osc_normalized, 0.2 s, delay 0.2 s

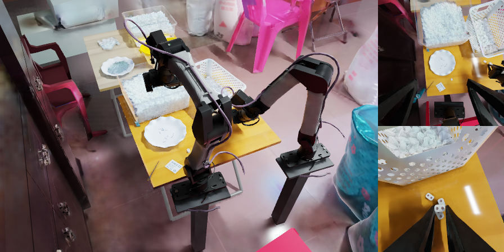R 302 -65 31, 64 -4 -77, -7 -100 0, 18. L 274 275 319, 47 1 -88, -1 -100 -1, 90. Camera -559 448 991, 66 -21 -72, -31 -95 -1

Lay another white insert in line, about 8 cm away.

[-0.001, 0.003, -0.010, 0.000, 0.000, 0.000, 0.64, 0.000, 0.000, 0.000, 0.000, 0.000, 0.000, -1.00]
